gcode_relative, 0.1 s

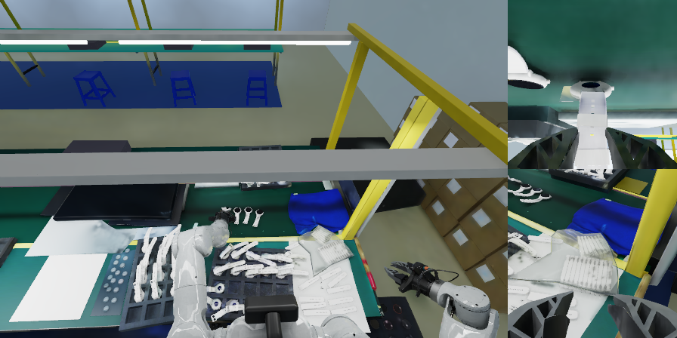R 257 -511 273, 72 39 -57, 49 -87 3, 32. L 681 184 68, 86 -2 -51, 2 100 0, 19. Camera -82 51 1178, 71 -3 -71, -3 -100 1

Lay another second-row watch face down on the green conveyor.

T1 G91 G1 X0.0 Y0.0 Z0.0 A0.0 B0.0 C0.0 S31.7
T2 G91 G1 X-0.7 Y0.1 Z-0.5 A0.0 B0.0 C0.0 S0.0
